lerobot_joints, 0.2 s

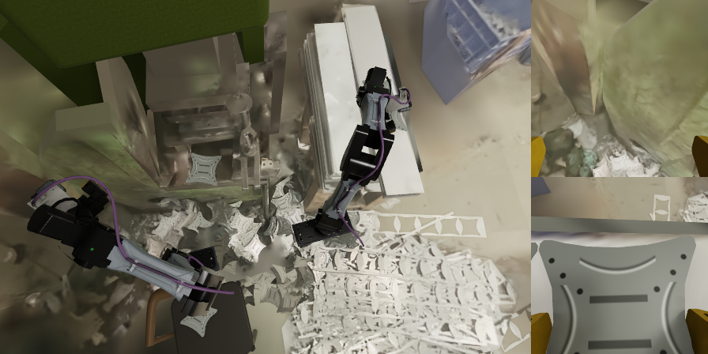R joints -33 111 86 -44 39 58, 306 -575 822, -12 -68 -72, -99 15 2, 83. L joints 50 51 66 -46 16 10, 211 433 1016, 73 45 -50, 52 -85 -1, 93. Camera -92 -11 1748, 30 -8 -95, -26 -97 0
{"right_j1.pos": -33.3, "right_j2.pos": 111.3, "right_j3.pos": 86.4, "right_j4.pos": -44.5, "right_j5.pos": 39.0, "right_j6.pos": 57.5, "right_grip.pos": 89, "left_j1.pos": 50.3, "left_j2.pos": 51.3, "left_j3.pos": 65.8, "left_j4.pos": -46.1, "left_j5.pos": 15.8, "left_j6.pos": 10.1, "left_grip.pos": 100}

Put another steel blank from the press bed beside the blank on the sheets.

{"right_j1.pos": -34.2, "right_j2.pos": 114.7, "right_j3.pos": 88.8, "right_j4.pos": -42.2, "right_j5.pos": 37.9, "right_j6.pos": 58.5, "right_grip.pos": 78, "left_j1.pos": 50.3, "left_j2.pos": 51.3, "left_j3.pos": 65.8, "left_j4.pos": -46.1, "left_j5.pos": 15.8, "left_j6.pos": 10.1, "left_grip.pos": 100}
